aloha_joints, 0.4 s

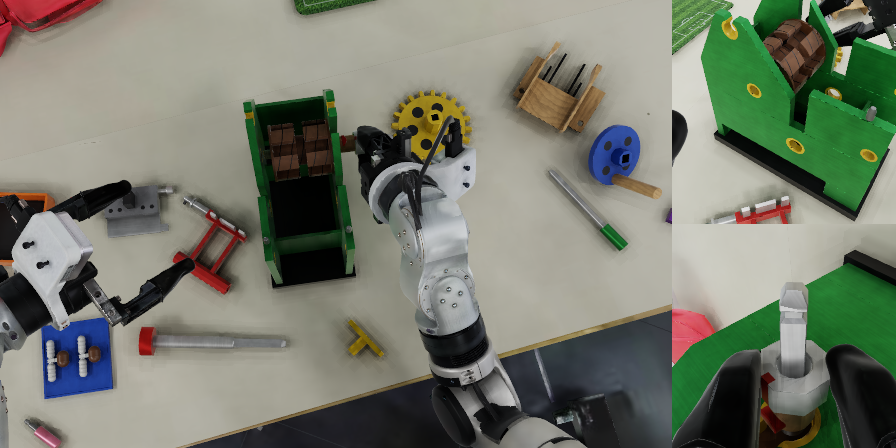R joints -49 8 -4 -6 86 -13 -75, 405 -72 121, 78 11 -61, -62 11 -78, 25. L joints -73 86 -54 15 -76 12 -61, 341 151 228, 39 -86 -32, -91 -41 0, 81. Camera 149 32 835, 24 -7 -97, -27 -96 0
[-1.276, 1.509, -0.951, 0.268, -1.333, 0.206, -1.066, 0.99, -0.860, 0.131, -0.065, -0.100, 1.499, -0.232, -1.310, 0.30]

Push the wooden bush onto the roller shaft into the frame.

[-1.276, 1.509, -0.951, 0.268, -1.333, 0.206, -1.066, 1.00, -0.785, 0.148, -0.020, -0.153, 1.495, -0.219, -1.196, 0.00]
